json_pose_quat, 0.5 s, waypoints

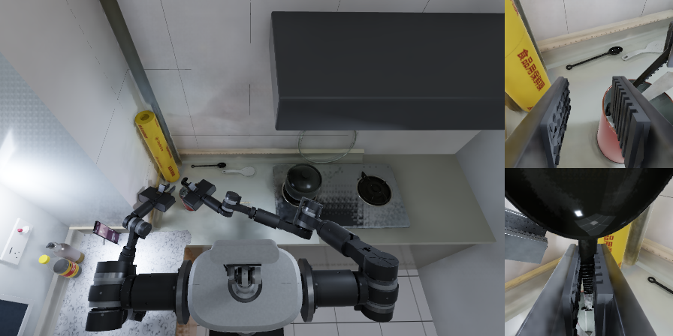R 525 291 223, 62 74 -25, 77 -64 0, 7. L 519 366 211, 80 -39 -46, -43 -90 1, 26. Camera -130 -2 1444, 52 -3 -85, -2 -100 2
{"right": {"position": [0.525, 0.291, 0.223], "rotation": [0.258, -0.715, -0.336, -0.556], "gripper": 0.007}, "left": {"position": [0.519, 0.366, 0.211], "rotation": [0.119, 0.833, -0.188, 0.507], "gripper": 0.026}}

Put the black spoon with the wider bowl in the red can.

{"right": {"position": [0.526, 0.292, 0.196], "rotation": [0.261, -0.718, -0.332, -0.553], "gripper": 0.000}, "left": {"gripper": 0.025}}
